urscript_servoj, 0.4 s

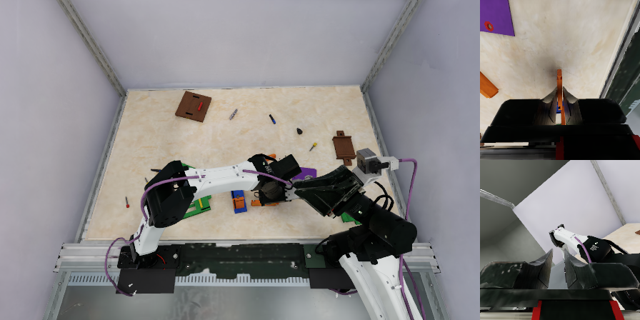R joints 15 9 17 37 -44 75, 91 -137 377, 33 80 50, 81 2 -58, 24. L joints -66 121 93 -44 7 23, 177 -100 44, 0 -32 -95, -100 -1 0, 10. Camera -108 -19 862, 48 3 -88, 0 -100 -3
servoj([0.2547, 0.1655, 0.3013, 0.6371, -0.7748, 1.3059]) # right
rq_move(186) # right
servoj([-1.1504, 2.1196, 1.6170, -0.7749, 0.1180, 0.4046]) # left
rq_move(227) # left

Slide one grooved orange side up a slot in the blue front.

rq_move(185) # right
servoj([-1.1513, 2.1238, 1.6420, -0.7934, 0.1216, 0.4049]) # left
rq_move(255) # left
